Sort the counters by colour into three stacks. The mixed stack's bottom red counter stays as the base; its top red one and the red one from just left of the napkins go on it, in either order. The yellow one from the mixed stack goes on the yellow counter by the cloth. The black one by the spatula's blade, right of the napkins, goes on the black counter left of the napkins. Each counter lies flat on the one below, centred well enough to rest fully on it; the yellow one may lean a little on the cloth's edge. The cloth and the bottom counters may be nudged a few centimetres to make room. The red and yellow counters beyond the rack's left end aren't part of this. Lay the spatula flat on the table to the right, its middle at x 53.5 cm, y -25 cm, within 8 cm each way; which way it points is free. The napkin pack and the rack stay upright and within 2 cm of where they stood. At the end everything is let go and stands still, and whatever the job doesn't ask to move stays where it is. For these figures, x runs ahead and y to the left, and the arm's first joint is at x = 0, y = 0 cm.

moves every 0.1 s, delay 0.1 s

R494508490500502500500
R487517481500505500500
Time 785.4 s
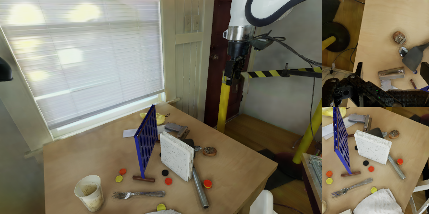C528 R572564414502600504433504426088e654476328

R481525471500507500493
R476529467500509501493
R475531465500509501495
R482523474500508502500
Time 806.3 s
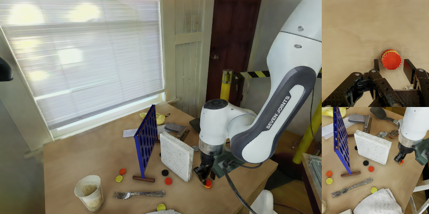C528 R537646359501600500412501453043e608492341

R496511500
R497510500
R497508501
R497505501
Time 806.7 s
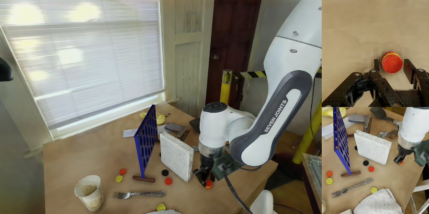C528 R537649358502600500412501453043e606493341

R496502501
R496501501
R497500500
R498501500
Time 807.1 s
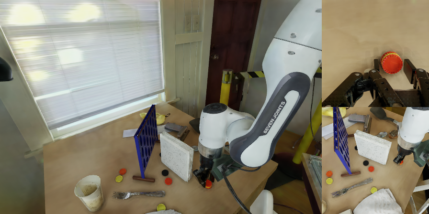C528 R537649359501600500412501453043e605494341

hold
hold
hold
hold
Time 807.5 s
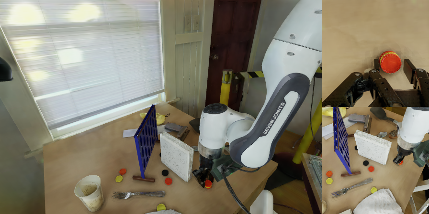C528 R536650359500600500412500453043e605494341

hold
hold
R501499500500500499460
R501499500500500499460
R501499500500500499460
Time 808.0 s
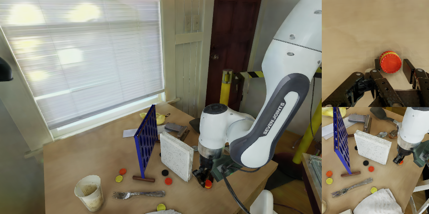C528 R536650359500600500412500453036e605494341

R501499500500500500468
R501499500500500500469
R501499500500500500469
R501499500500500500469
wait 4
R500485498500501500490
R499471497500502500490
R483459486503506501490
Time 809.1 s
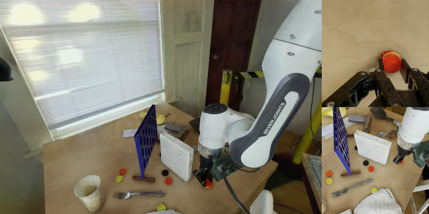C528 R536649359500600501412500453030e606494341

R468452475505509502490
R458460470504509501490
R454472471503509501490
R454485479501508500490
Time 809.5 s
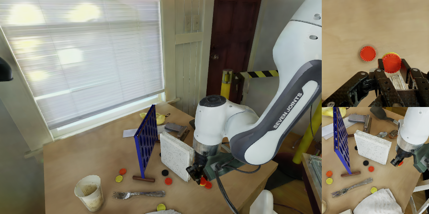C528 R527637352498600504408500460030e609490335

R465495490501507499490
R463502494500507498490
R458507493499507498490
R451508490498508498490
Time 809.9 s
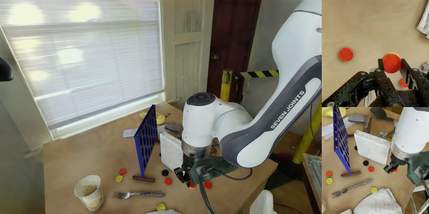C528 R517633347497600506406499467030e607491332

R458509491498507498490
R456512489497507498490
R454515488496508498490
R451517486495509498490
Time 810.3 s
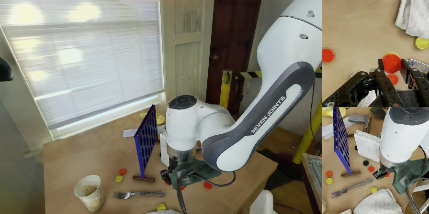C528 R506633345498600506404500473030e600496332

R457516487495508498490
R463521489495507499490
R470524490496507499490
R475525491496506499490
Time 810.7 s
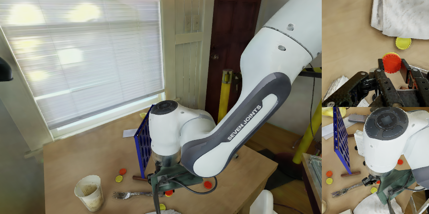C528 R496636342499600504402500480030e593503331

R479523491496505499490
R481520492496505499490
R486514493497504499490
R489513494497503499490
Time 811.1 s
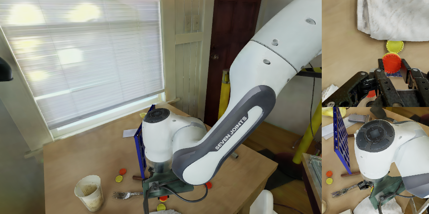C528 R491642341499600503401500485030e589508331

R492513494497503499490
R494514494497503499490
R495515494497503499490
R495515495497502499490
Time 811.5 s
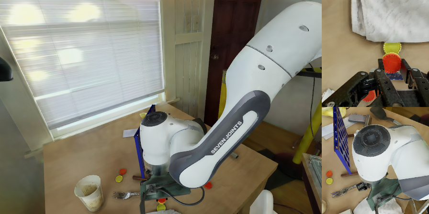C528 R490644341500600502401500487030e587510332

R494513495498502499490
R494510495
R494507495
R494506496
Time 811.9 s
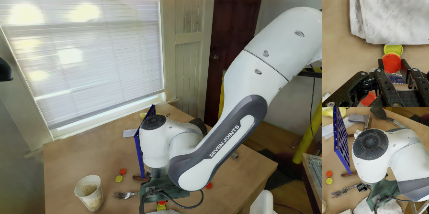C528 R490646341501600502401501488030e586512331

R495505497
R495505497
R496505497
R498504498
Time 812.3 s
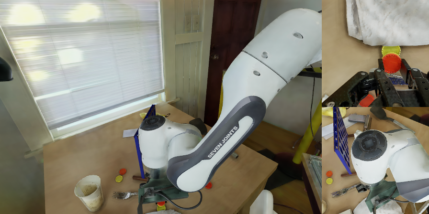C528 R489647340500600501401501489030e586512331

R499502499
hold
hold
hold
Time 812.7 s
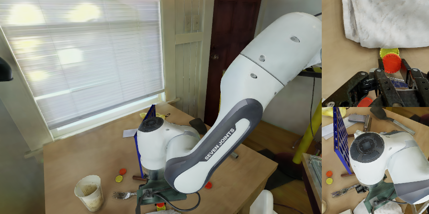C528 R488648340501600501401501490030e585514331

hold
hold
hold
hold
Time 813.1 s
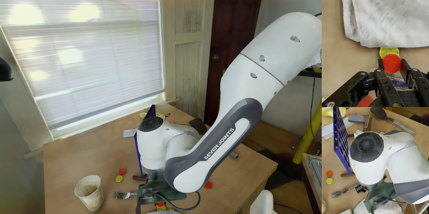C528 R488648340501600501401501489030e585514331

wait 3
R502502500
R502505500
R502506499
R502508499
R502507499
R501506498
R500504497
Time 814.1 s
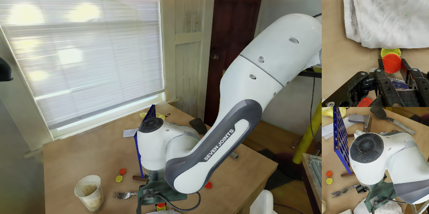C528 R489649340501600501401501489030e584514331

R500504495
R500503494
R500503493
R501503493
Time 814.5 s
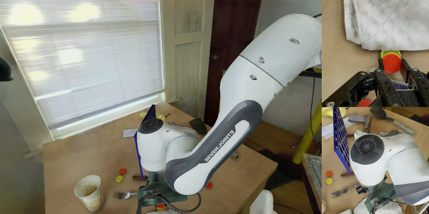C528 R489649339502600500401502488030e584514331

R501503493
R501503495
R501502496
R501502497
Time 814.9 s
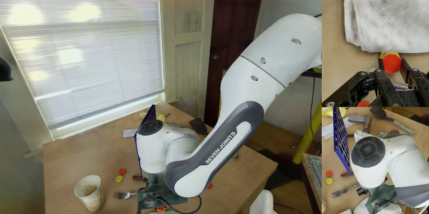C528 R489649337502600500401502487030e584514330

R502502498
R502502498500502501514
R502502498500502501511
R501502499500501501511
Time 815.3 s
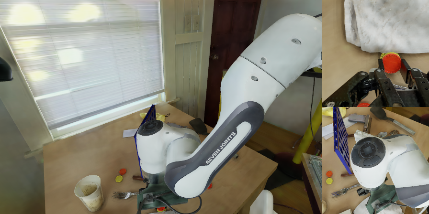C528 R489649337502600500401502487033e584514330

R500501499500501501505
hold
hold
hold
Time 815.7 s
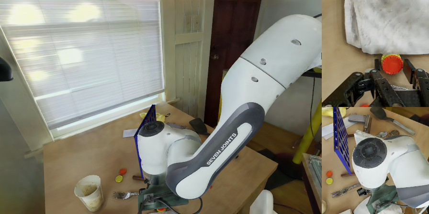C528 R489650337501600500401501488041e584514330

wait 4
R500497500
R500495500
R500495500
R501494500
R501496500
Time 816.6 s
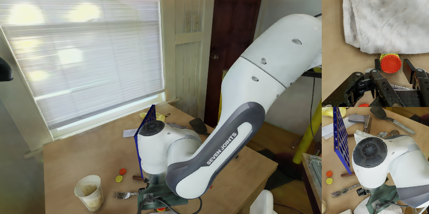C528 R489649337500600500401501489041e584514330

R502497500
R503498499
R503498499
R502498500
R502498500
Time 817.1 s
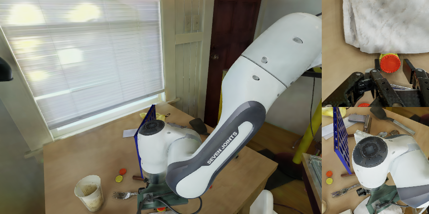C528 R489649337500600500401500489041e585514330

R502499500
hold
hold
hold
